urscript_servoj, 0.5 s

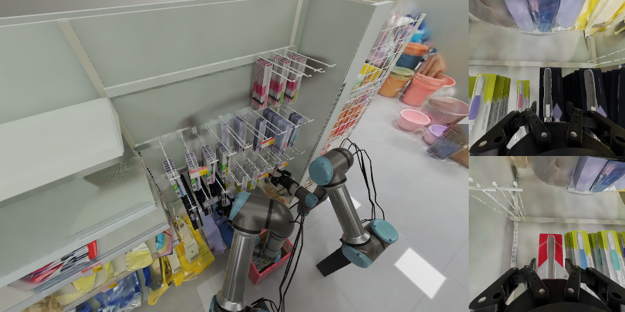R joints 92 -40 130 -260 -86 0, 597 -179 682, 98 10 -17, -10 99 0, 70. L joints 44 -40 132 -258 -43 -11, 591 213 675, 98 4 -17, -5 100 0, 70. Camera 70 433 1690, 58 -34 -74, -50 -86 0
servoj([1.6110, -0.7010, 2.2757, -4.5442, -1.5094, -0.0086]) # right
rq_move(52) # right
servoj([0.7716, -0.6902, 2.3083, -4.4982, -0.7425, -0.1961]) # left
rq_move(50) # left

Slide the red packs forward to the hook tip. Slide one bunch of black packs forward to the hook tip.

servoj([1.6135, -0.6966, 2.3181, -4.5891, -1.5121, -0.0093]) # right
servoj([0.7300, -0.6849, 2.3570, -4.5423, -0.7020, -0.2099]) # left
